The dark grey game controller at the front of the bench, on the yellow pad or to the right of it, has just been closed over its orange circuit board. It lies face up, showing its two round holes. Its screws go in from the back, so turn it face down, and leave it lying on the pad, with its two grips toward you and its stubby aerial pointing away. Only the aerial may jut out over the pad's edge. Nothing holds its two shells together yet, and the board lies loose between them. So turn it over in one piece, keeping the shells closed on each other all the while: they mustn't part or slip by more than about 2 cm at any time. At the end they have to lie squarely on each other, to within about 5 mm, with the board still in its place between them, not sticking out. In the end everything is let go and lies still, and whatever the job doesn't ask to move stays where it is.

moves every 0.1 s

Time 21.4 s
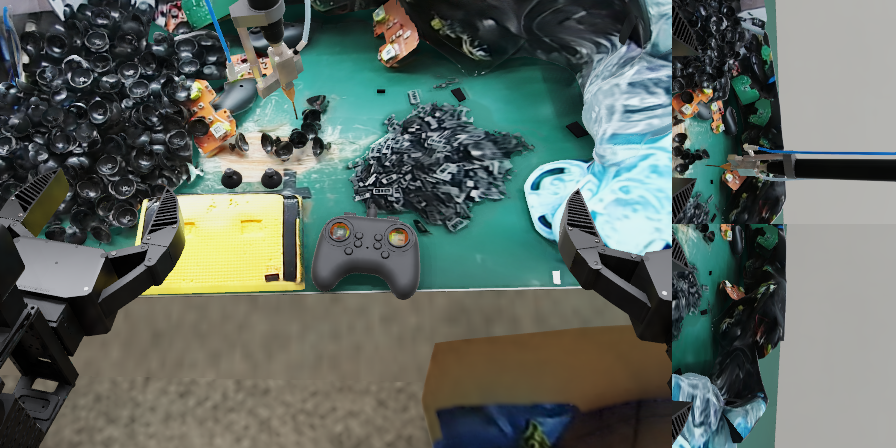C563 R553626321484525595599501516095e568658202 L447626323519524595598499481095e431659204

L510503496492499501500
L520507492489498501500
L519492496492499501500
L517501494486498501500e457478557
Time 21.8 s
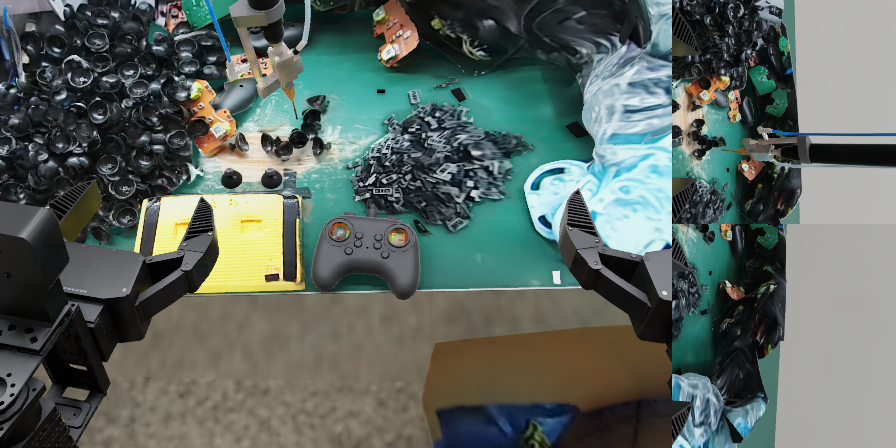C563 R553626321484525595599501516095e568658202 L455628321518533593598498482095e432658214

L514503492479494502500e428464565
L520503486473492502500e376428569
L528504483467494503500e329374585
L516525479456488505500e326329598
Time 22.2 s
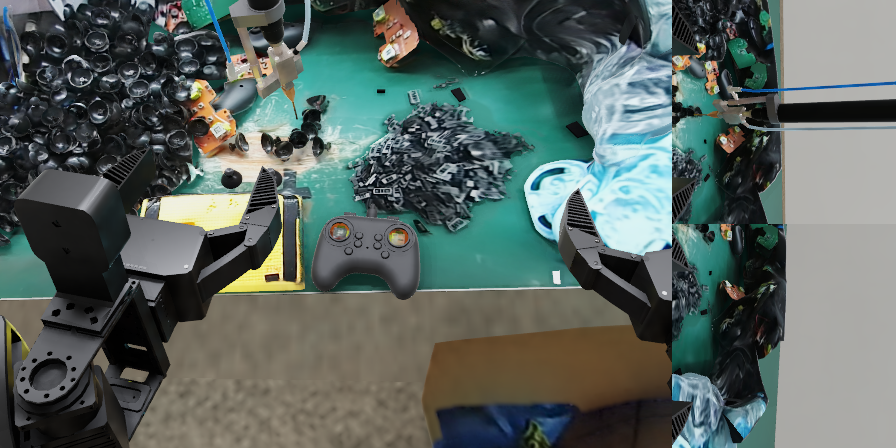C563 R553626321484525595599501516095e568658202 L474615321527527592596493474095e417648227

L495560475443478508500e362304596
L453584484443469514500e399329564
L416589497450462518500e426362533
L405573506462463517500e448399509
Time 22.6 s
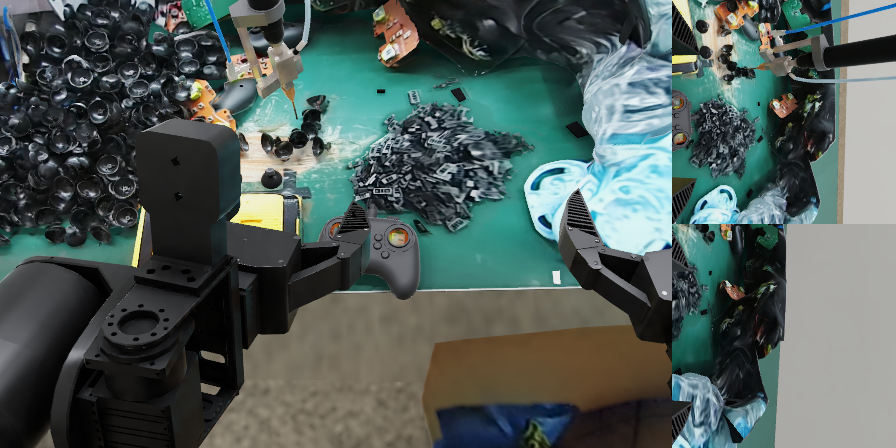C563 R553626321484525595599501516095e568658202 L481626314519561577598490483095e392613250

L424542507479473512500e469437498
L481513504489486504500
L519511497486491500500
L523510500486490500500
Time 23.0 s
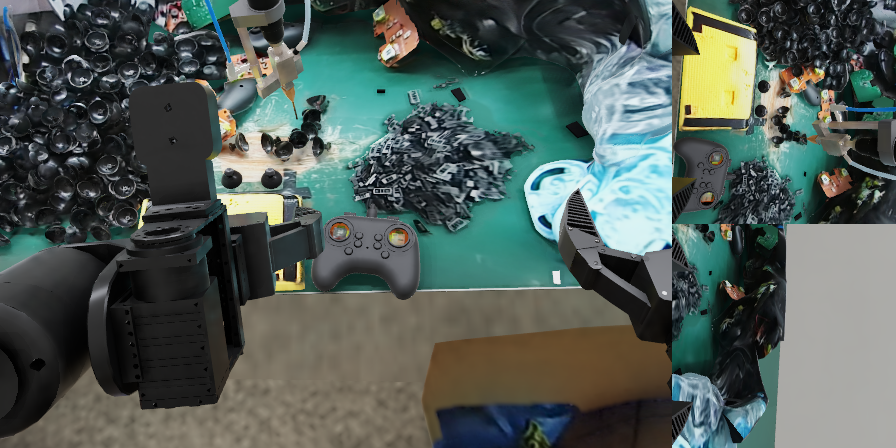C563 R553626321484525595599501516095e568658202 L474636314499580560599495509095e391592257

L520509503486489500500
L521512503486488499495e535470526
L521512505488487499495e535478523
L520513506488486498500
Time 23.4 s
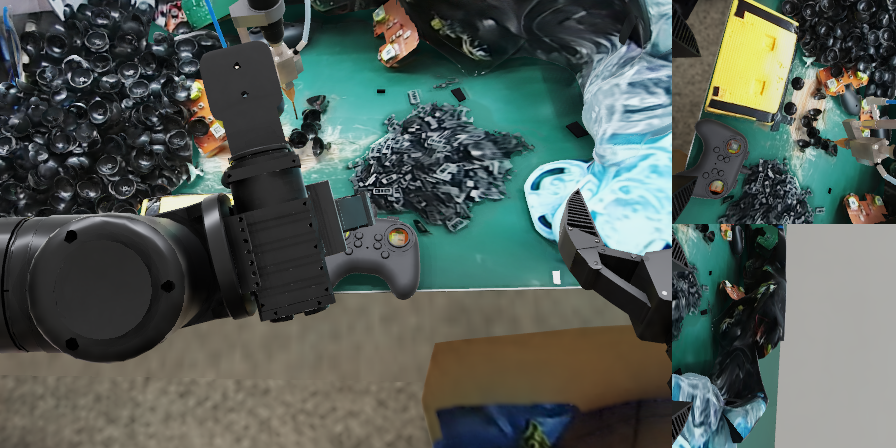C563 R553626321484525595599501516095e568658202 L483641315491590542596497527092e405581267

L520515506488486497500
L521517507488485496500
L521518506488485496500e532499513
L521518508489484495500e530501510
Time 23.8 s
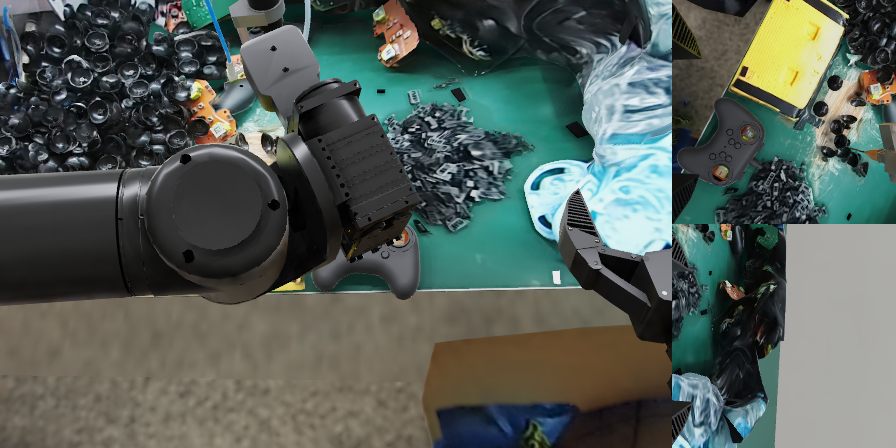C563 R553626321484525595599501516095e568658202 L491648316490596524589498545090e417582273

L519517510491483496500
L520519509491483495500
L520520508491483494500
L518518508493484495500
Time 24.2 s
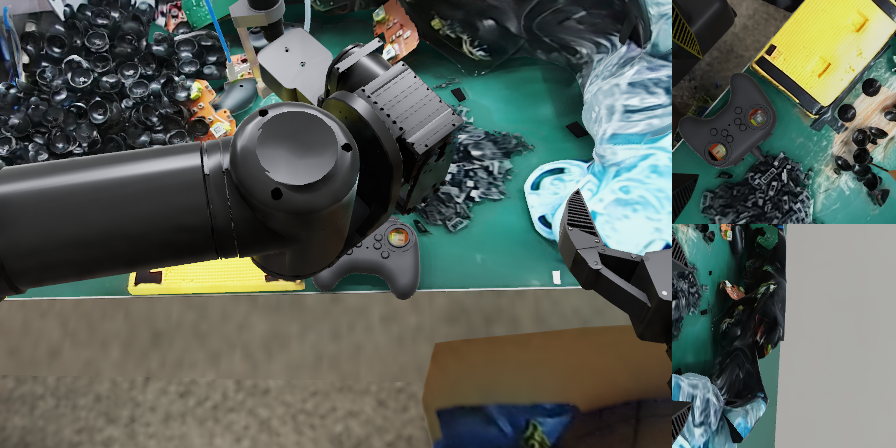C563 R553626321484525595599501516095e568658202 L500655321493599509573499568090e429588276

L515516507495487496500
L513513505496489496500e516521500
L507508503497494498500e509517499
L507508501498495498500
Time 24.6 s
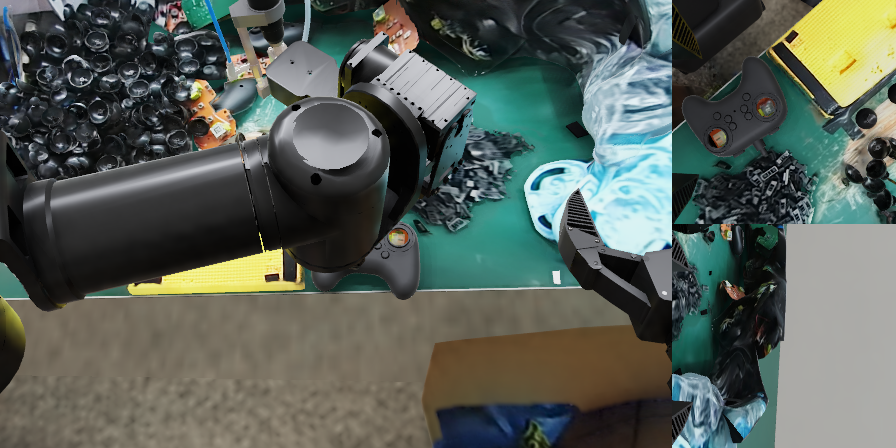C563 R553626321484525595599501516095e568658202 L504659322496600503565500576090e435593276

L506506503499494498500
L506507503499494499500
L505506502499495499500
L506506501498495498500
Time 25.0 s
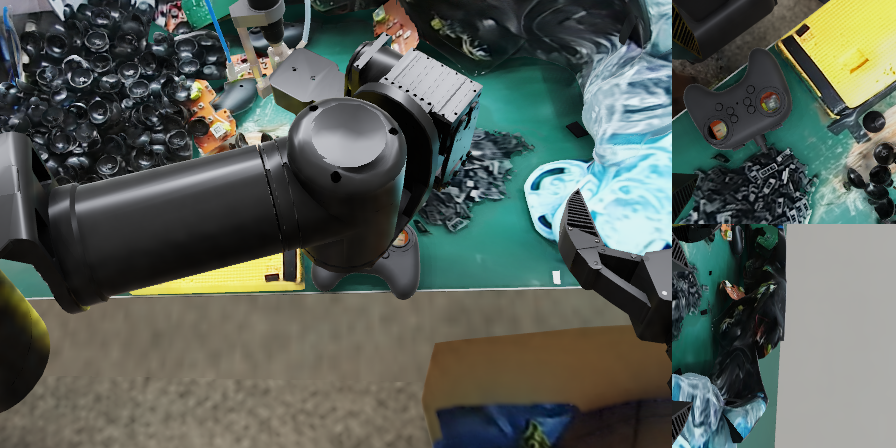C563 R553626321484525595599501516095e568658202 L506662324498600502558500582090e439595276

L505506502498495498500e508511499
L505506502499495499500e508511498
L504505500499497499500
L502502500
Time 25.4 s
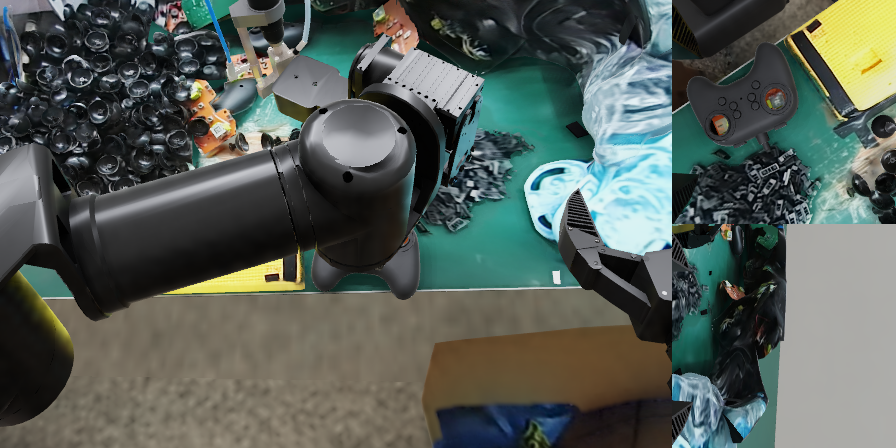C563 R553626321484525595599501516095e568658202 L508663324500600500553500585090e441598275

hold
hold
hold
L501513498
L502525497
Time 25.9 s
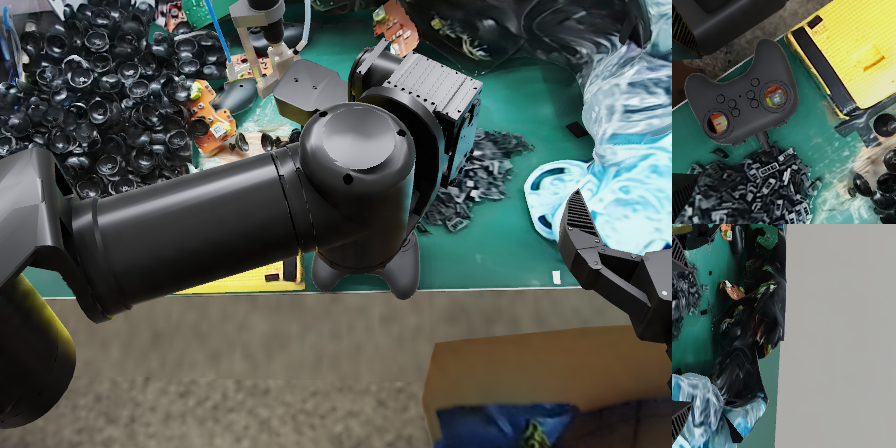C563 R553626321484525595599501516095e568658202 L508665325501600501553499585090e441599275

L500520496
L500517497
L500517500
L499516498
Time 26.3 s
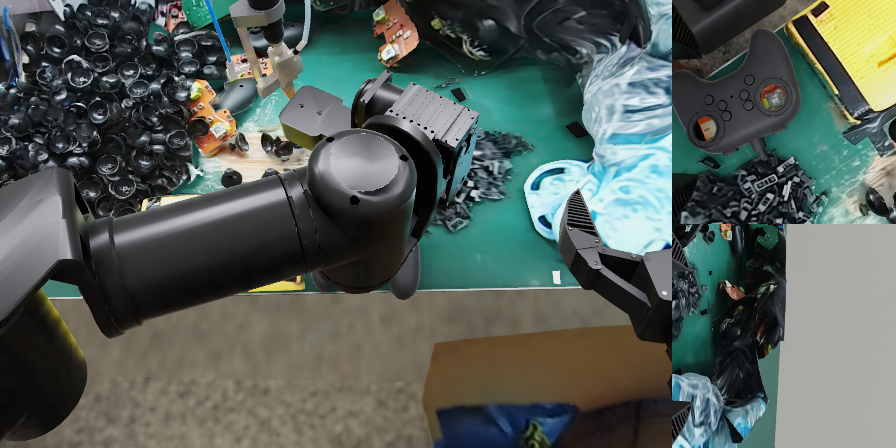C563 R553626321484525595599501516095e568658202 L509674324500600500553500585090e442603274

L499513499
L500512500
L500512500
L500508500
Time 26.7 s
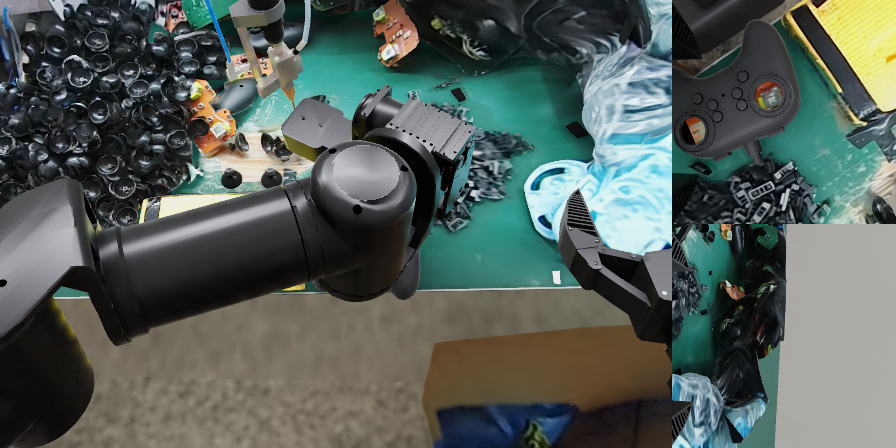C563 R553626321484525595599501516095e568658202 L509678324500600500553500585090e443605274

L499507500e502509497
L499508500e502509497
L500509498
L501508499
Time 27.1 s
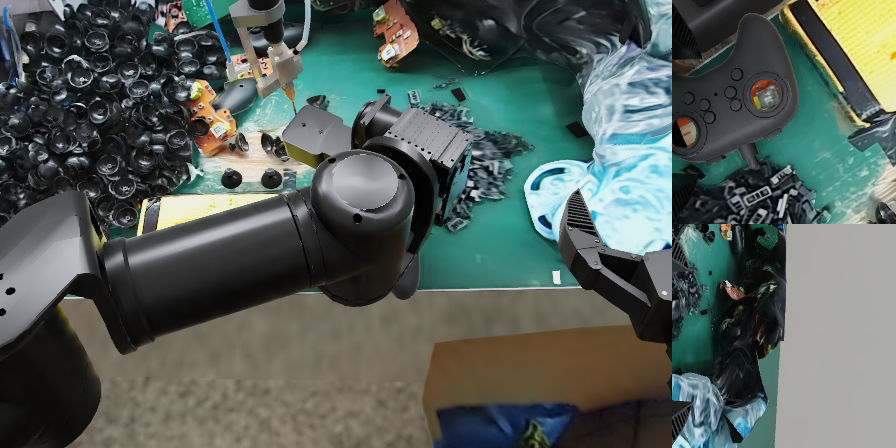C563 R553626321484525595599501516095e568658202 L509681324500600500553500585090e443608273

L500505500
L500503500500500501467
L500501500500500500467
L500500500500500500472
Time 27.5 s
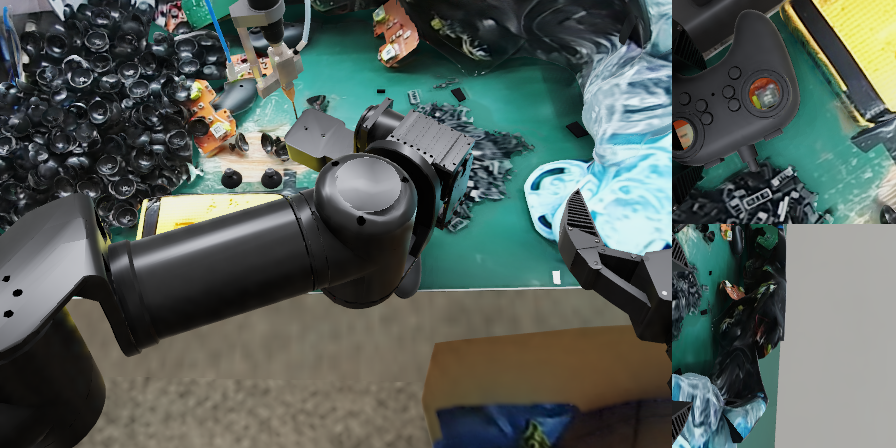C563 R553626321484525595599501516095e568658202 L509682323500600500553500585070e444608273

L499500500500500500487
L499501500500500500492
L499501500500500500492
L499501500500500500492
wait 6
R496503498505495496500 L499494498500504500490
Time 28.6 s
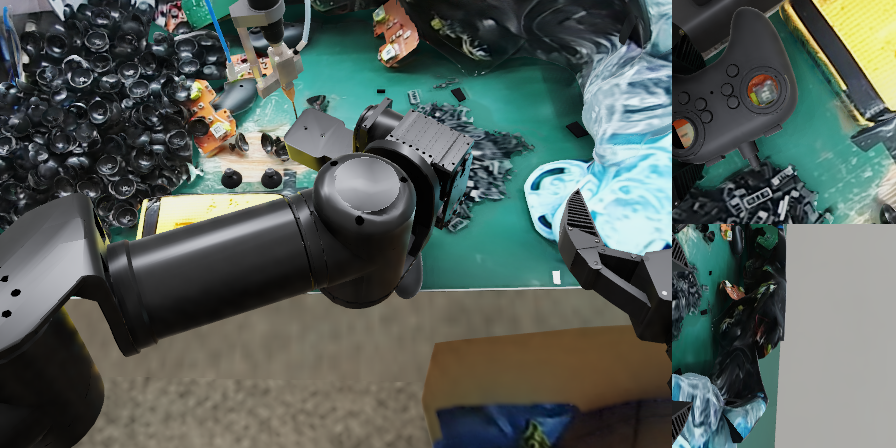C563 R553625321483523596598500518095e570657200 L509682323500600500554500584066e443608273

R492506495511491492500 L498487496500507500490
R491517492510490490500 L499483496500510500490
R489518492509489491500e539480459 L500482496501511499490
R489516493510489491494e534480470 L499483496501512499490
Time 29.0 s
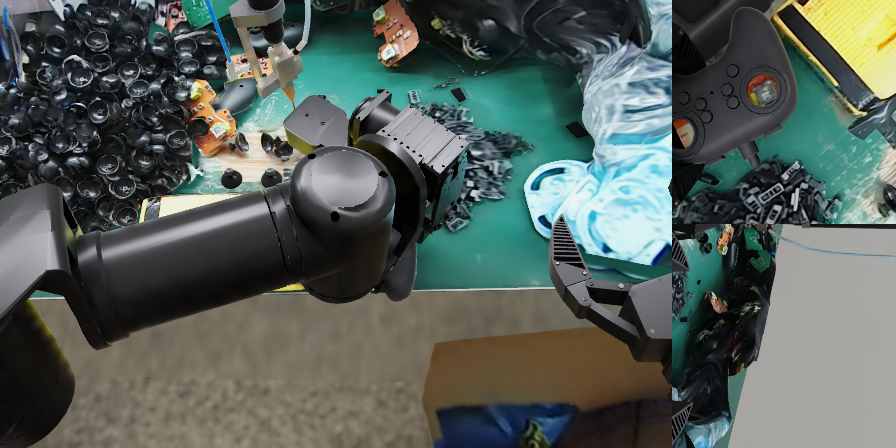C563 R549627319471508595594482530094e583651184 L507677321500600500565500576066e438606274

R490517493510489490494 L499484495500513500490
R489517493510489491492 L499485495500514500490
R490515494511490491495 L498486494501515500490
R490516495511490491495 L496487493501516500490
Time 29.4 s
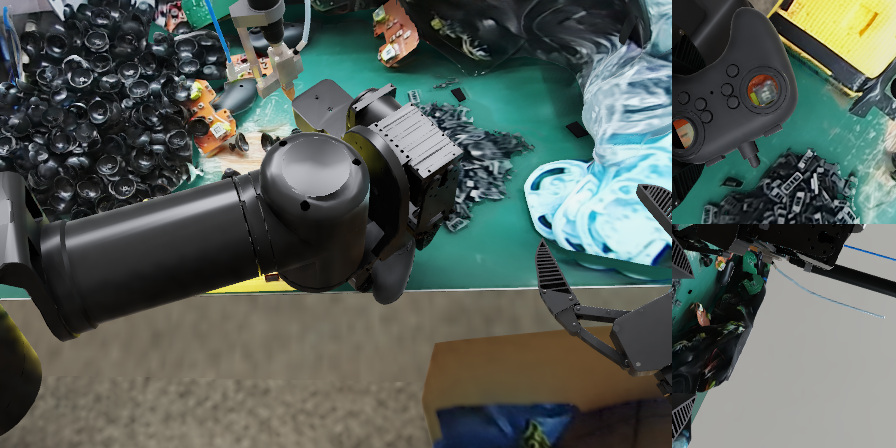C563 R545630317458497591586466539087e591647178 L506673319500600500578500563066e434603274

R489516496511489491500 L497488493501517499490
R489515496511490490495 L496489494500517499490
R489513497511490490500 L495490494500517500490
R488513497511489491495 L495490494501517500490
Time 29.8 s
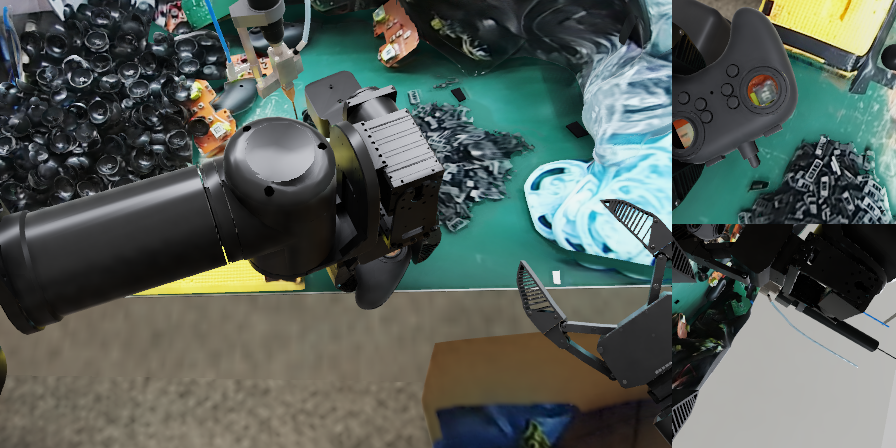C563 R539635314442488580571446544082e595645183 L503669315500600499592500539066e428600274

R488514498512489491500 L495491493501518500490
R487514499512490491500 L494492493501518500490
R487514500511490491500 L494492494501518500490
R486513499511489491495 L493493494500518500490e494485501
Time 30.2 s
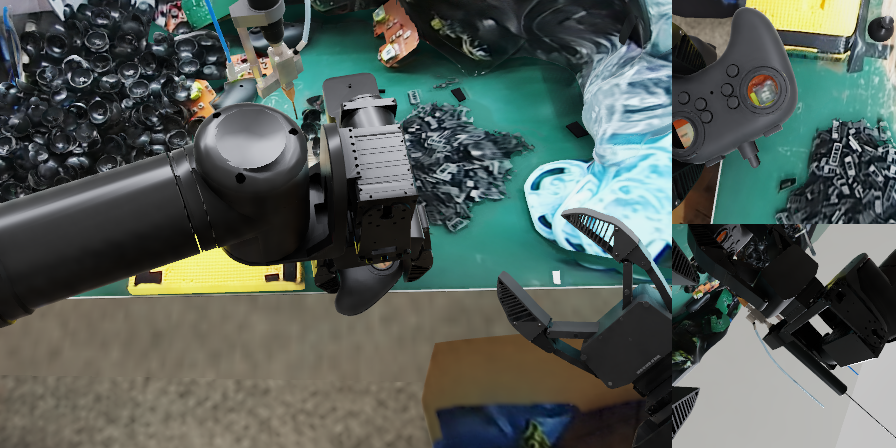C563 R534639313430483569558431543079e597646192 L501668312500600500599500516066e425598274

R486513500512489490495 L493493495500518499490e495484502
R485514501512490490494 L491493498501517500490
R485513502512490491500 L492494497501517500490
R484513501512490492500 L493495496501517500490
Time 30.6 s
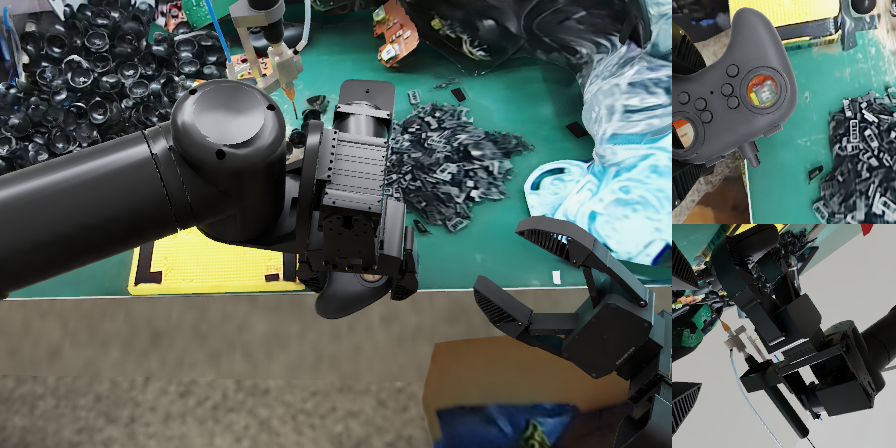C563 R527645312417483553541416537073e596646205 L498666309501600499599499489066e423594274

R484513502512490492500 L492495498501516500490e500484502
R483513502512489491495 L493496498501515500490e501481502
R484512504512490491495 L492495499501515501490
R483512504512490492494 L493496499501515501490
